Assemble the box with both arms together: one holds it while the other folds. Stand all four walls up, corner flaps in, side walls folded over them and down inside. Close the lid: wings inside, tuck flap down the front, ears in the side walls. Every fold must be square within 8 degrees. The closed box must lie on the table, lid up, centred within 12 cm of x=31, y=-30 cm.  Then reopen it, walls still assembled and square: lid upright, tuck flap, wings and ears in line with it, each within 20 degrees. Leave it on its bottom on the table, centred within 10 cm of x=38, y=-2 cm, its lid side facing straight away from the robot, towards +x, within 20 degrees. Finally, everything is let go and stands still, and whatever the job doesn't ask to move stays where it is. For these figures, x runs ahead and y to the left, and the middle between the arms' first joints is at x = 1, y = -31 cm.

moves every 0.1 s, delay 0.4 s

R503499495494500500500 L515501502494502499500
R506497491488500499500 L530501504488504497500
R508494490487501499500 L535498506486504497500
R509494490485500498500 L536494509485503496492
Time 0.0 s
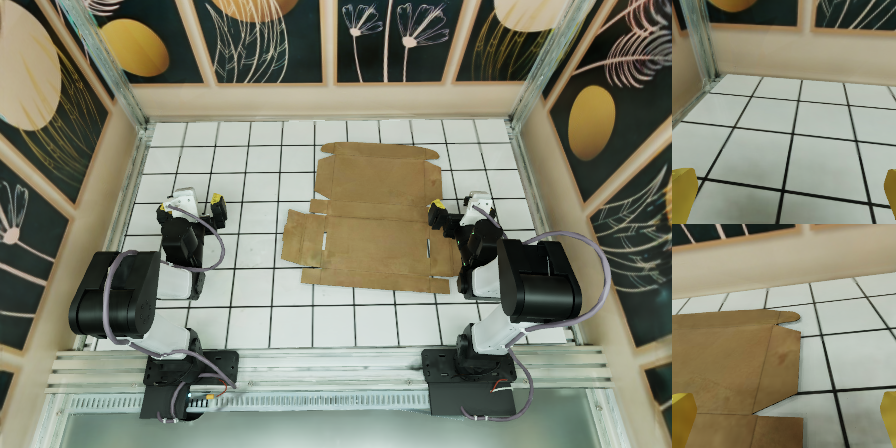C561 R574718384495524597599512502093 L413712382483519597599499517093

R508502489480499498500 L534501507481501496492
R506506488479498499500 L531507503480500497495
R503504485479497499500 L532506502480500497495
R501505482478497499500 L533504502479500497495
R500503482480497499500 L531501503481500497500
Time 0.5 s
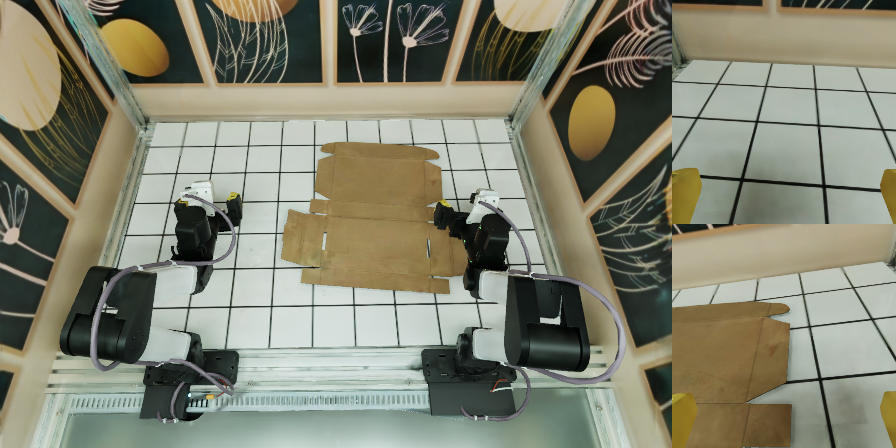C561 R578714380499535594599511497093 L428712384493533594600498508086

R495502483481497499500 L533504503480500497500
R491503482480498499500 L534511500478501497500
R490502484482498499500 L532512499479501498500
R488500486482499498495 L534509500479502498492
R489500487482500497495 L537508501478503497492
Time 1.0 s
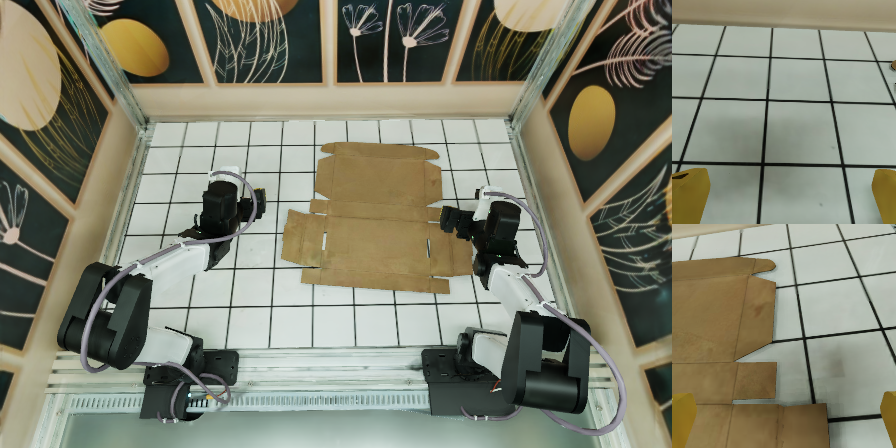C561 R580716374499559581599509495093 L445712387502555583600494502081

R490500489484501497500 L537507501480503496495
R491504489482503497500 L538508500479503496495
R491508488480504498500 L539510499477504496500
R491505490482504498500 L537509500479504497500
R491504490482504498500 L538512500478505497495
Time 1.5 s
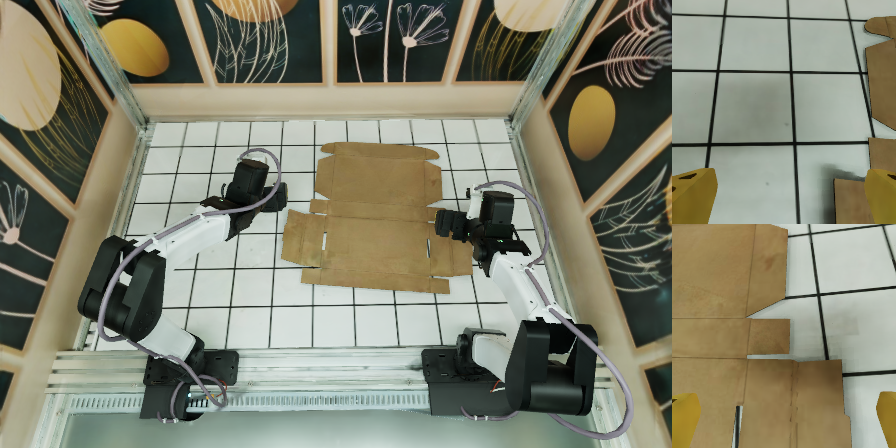C561 R574716371497573569600507498089 L458713390507571570600491498073

R492503489482504497500 L535514499478505497500
R492503490483504497500 L534515501478504497500
R496502491487504498500 L522512496483503498500
R497501491489504498500 L518511494485502499500
R498501492490503498500 L515510494486502499500
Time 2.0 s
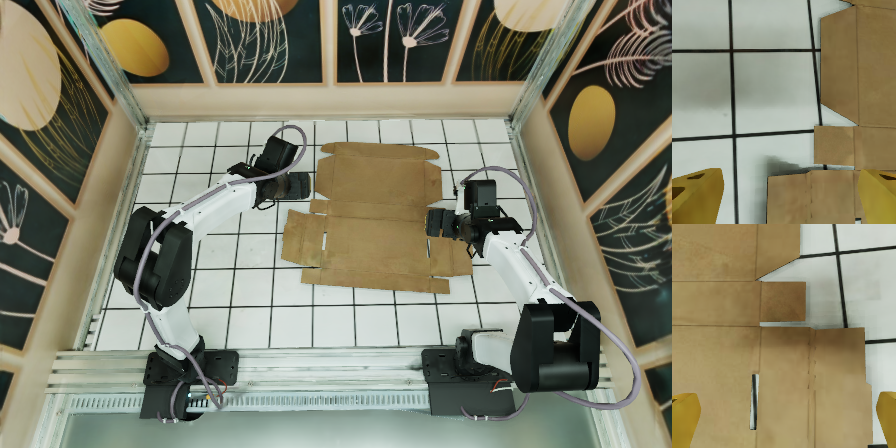C561 R569719368499587549600504496089 L475716395516585551599485494064

R496500494490502498500 L517509499487502499500
R497499495492502498500 L516510498488503499500
R498498495493502498500 L513510496489502500500
R499498495493502498500 L511508495490502500500
R499498496494502498500 L510507495491502500500
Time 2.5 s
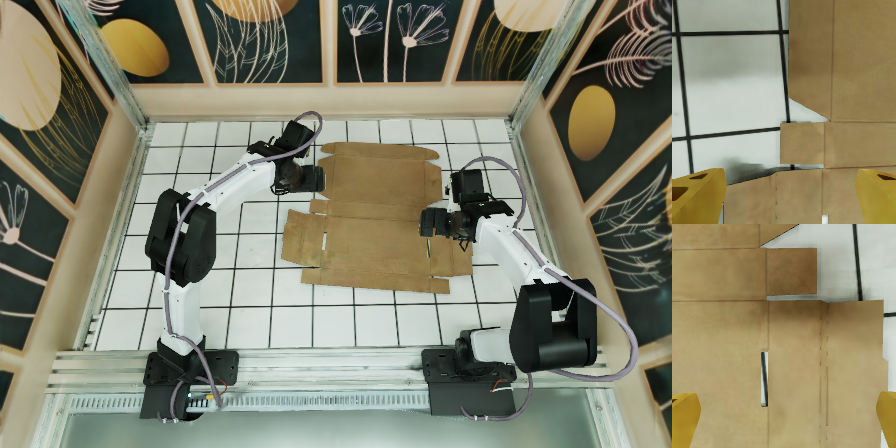C561 R566721366500592538600502494089 L481719398519590539598482494064

R499498496494502498500 L510507496491502500500
R499498495494502498500 L510507496491502500500
R499497497495502498500 L508507495492501500500
R500497497496501498500 L505507493494501500500
R501497498497501498500 L503505492495501501500
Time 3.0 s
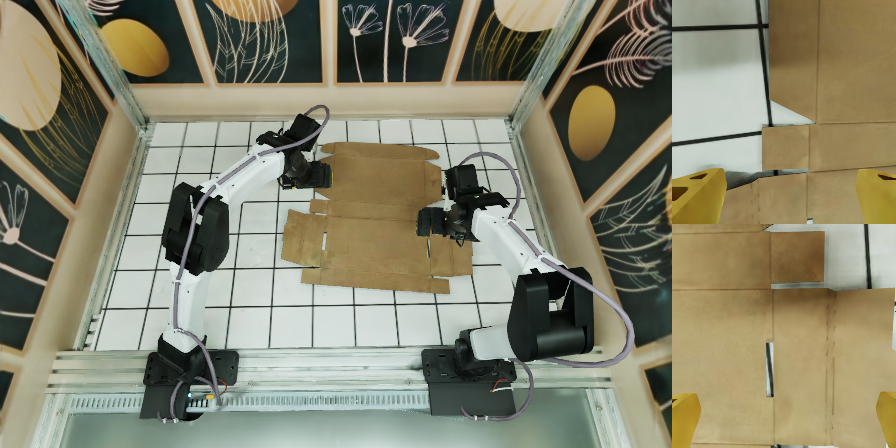C561 R565721365500595533600502494089 L485721399521592532598480493064

R502497498497501498500 L503504493496500501500
R502496498498501498500 L503504494496500501500
R502496499498501498500 L503504494496500501500
R501497499 L503504495496500501500
R501499498 L501503497
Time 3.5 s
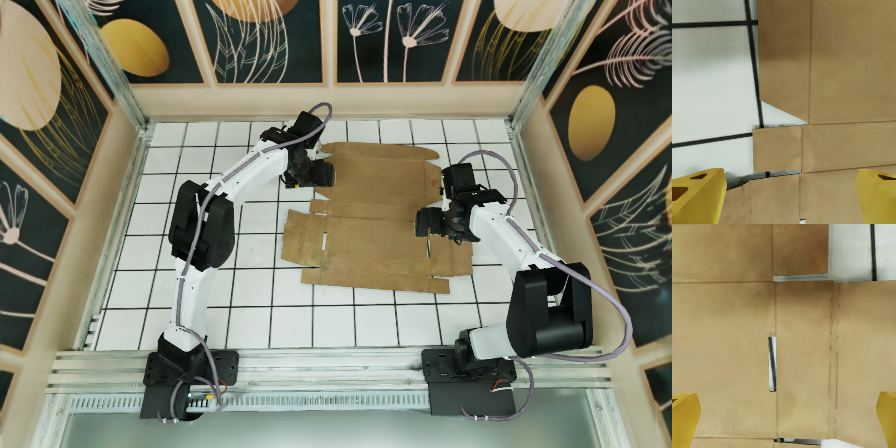C561 R564721365501595531600502493089 L486721399522593530598480493064

R501500498 L500502498
hold
hold
hold
hold
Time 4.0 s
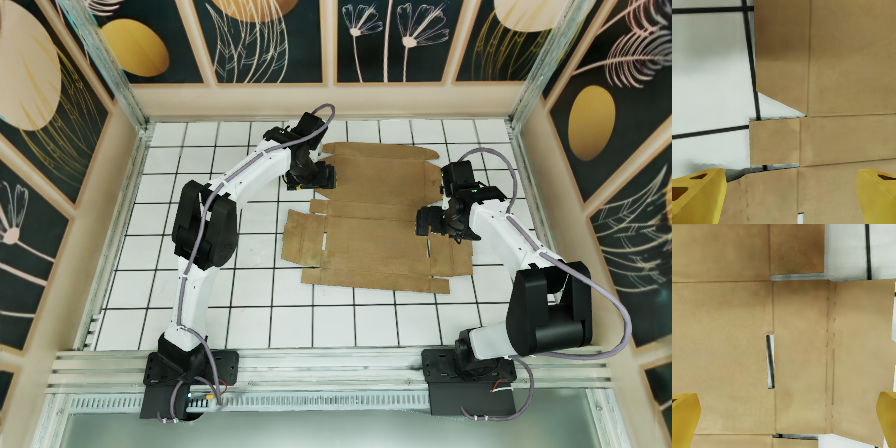C561 R565720364502596529600500493089 L487723397521594526598480493064

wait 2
R492512496 L501515499495501502500
R484524492 L502530498489503504500
R485525492 L501530496489503504500
R485532489499501500500 L498537490485503506506
R486533491 L496535487483504507506
R487529493 L498526492487504506500
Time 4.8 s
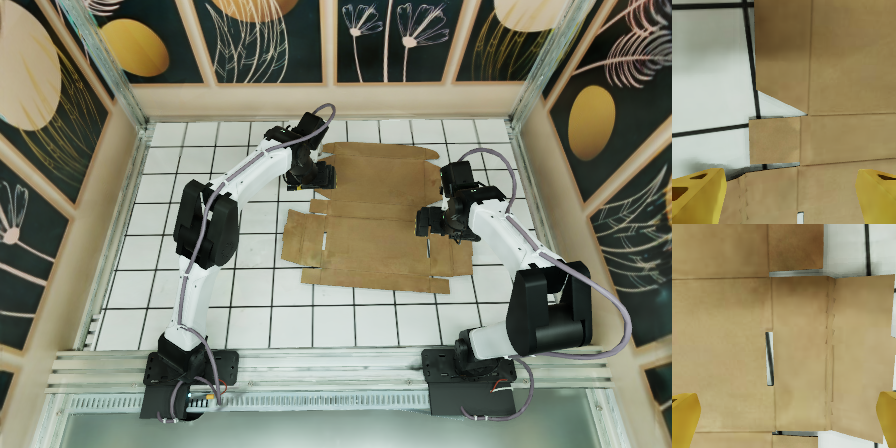C561 R563722364502596529600500493089 L488725399520595523598481494064

R487528493 L495520491491504504500
R489524496502503501500 L492512487493503503500
R489524495502503500500 L494506491496503502500
R491523494 L494507493497502502500
R496521496 L494510493498502502500
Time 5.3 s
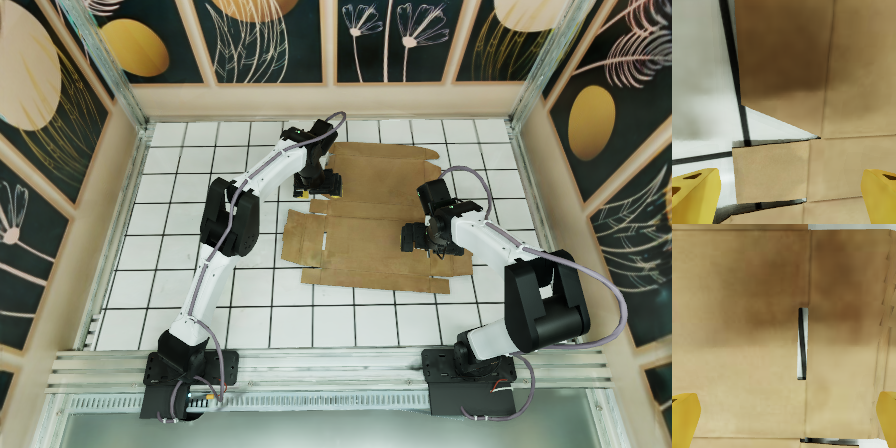C561 R556732359503597526600499494089 L489739398515599508599485495069

R500519498 L494513493498502502500
R502517498 L494515493498502502500
R502513498 L495511496
R502513497 L497508498
R502514497 L497507498
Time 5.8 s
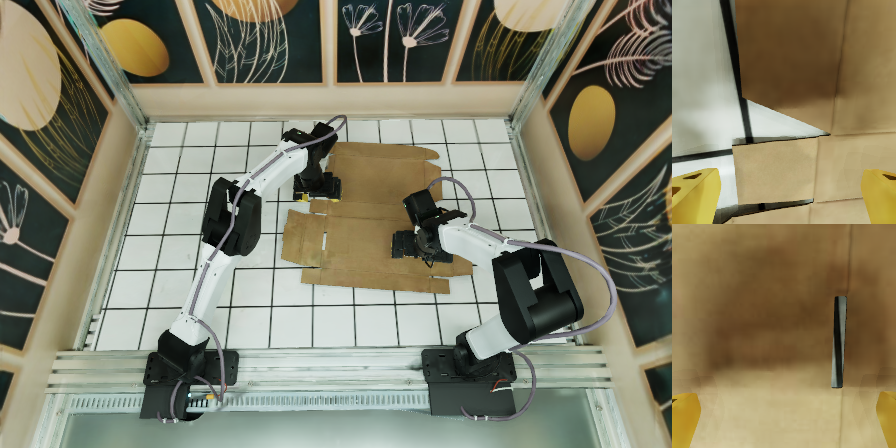C561 R552739358503596526600499492089 L488741396514599505599486495069

R503516495 L496507497
R503516495 L496507497
R502512495 L496507497
R502510495 L497504498
R503510494 L497504498
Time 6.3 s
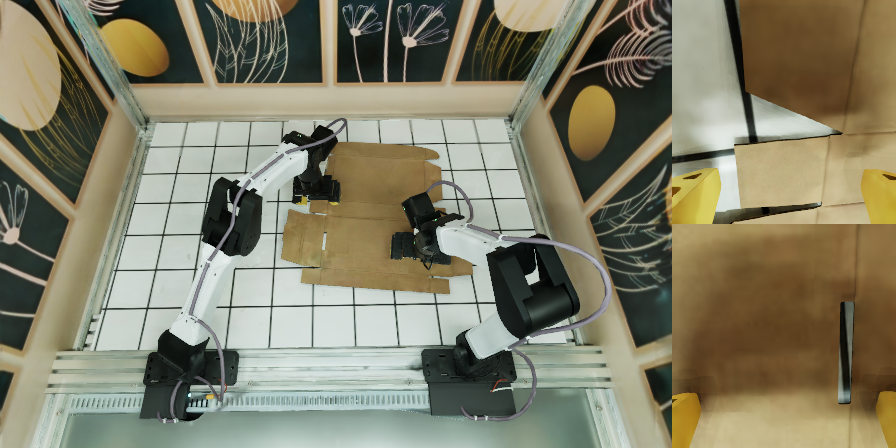C561 R552742358503596527600499492089 L488742396514599505599486495069

R503510494 L497503498
R503510493 L497503499
R503510493 L497504499
R503510494 L497503499
R503510493 L497504499
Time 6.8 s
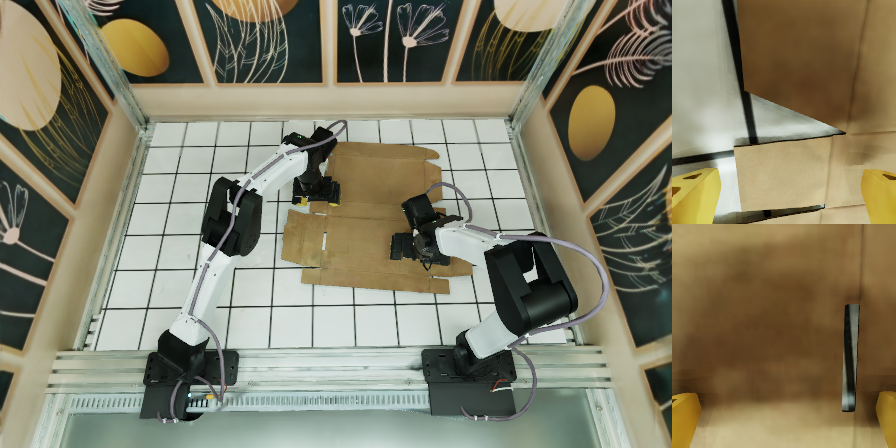C561 R552742359503596528600500492089 L488742396514599505599486493069

R503510493 L497503499
R503510493 L497503499
R503510493 L497503498
R503510494 L498503498
R503510494 L498503498
R503510493 L501502499
R503510493 L504501500
R503510494 L505500500
R503510493 L508500501
R503510493 L510500501
R503510493 L512500499
R503511493 L512500498
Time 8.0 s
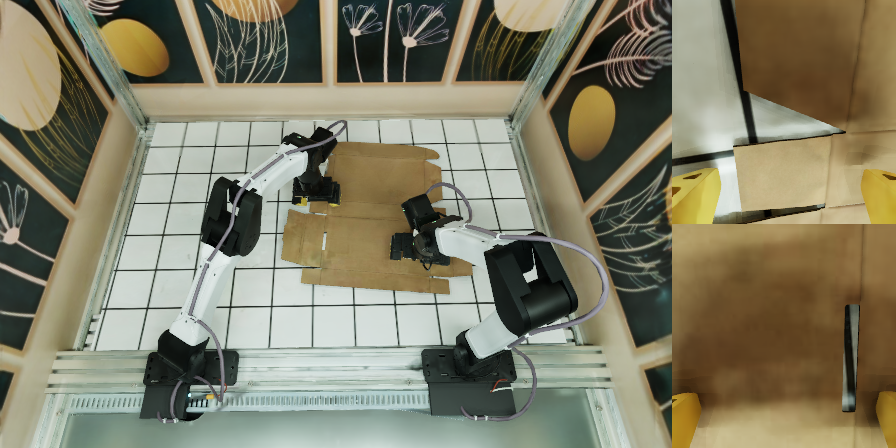C561 R552742359503596528600500492089 L488742396514599505599486493069

R503510493 L509500498
R503510493 L506501498
R503510493 L506500498
R503510493 L506500498
R503510493 L506500498
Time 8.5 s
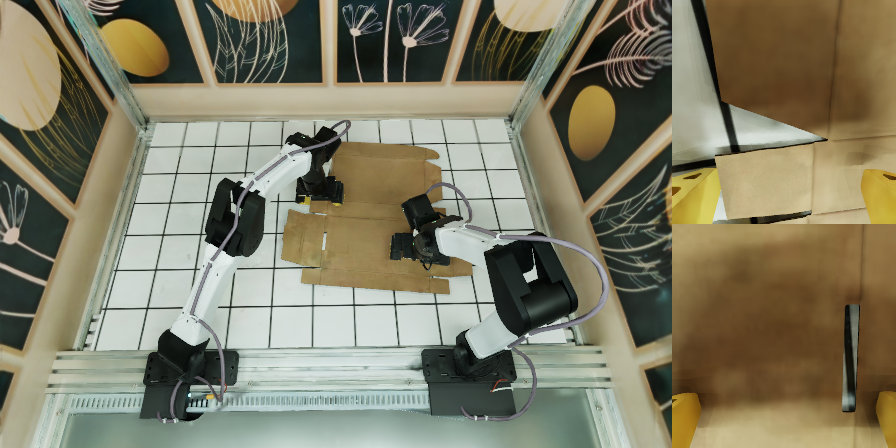C561 R552742359503596528600500492089 L491742397514599506599487491070

R503510493 L506500498
R503510493 L506500498
R503510493 L506500497
R503510493 L505500497
R503510493 L505500497
